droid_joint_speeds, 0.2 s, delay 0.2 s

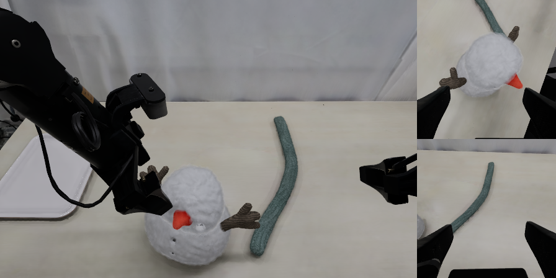R joints -7 48 -31 23 35 -31, 250 -287 226, 72 12 -68, 16 -99 0, 93. L joints -34 84 -61 -22 54 41, 246 69 205, 14 -43 -89, -90 -43 6, 97. Camera 5 -3 494, 75 -3 -66, -1 -100 3

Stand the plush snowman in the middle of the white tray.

[0.00, 0.00, 0.00, 0.00, 0.00, 0.00, 0.08, 0.00, 0.03, -0.03, 0.03, 0.03, -0.04, 0.02]
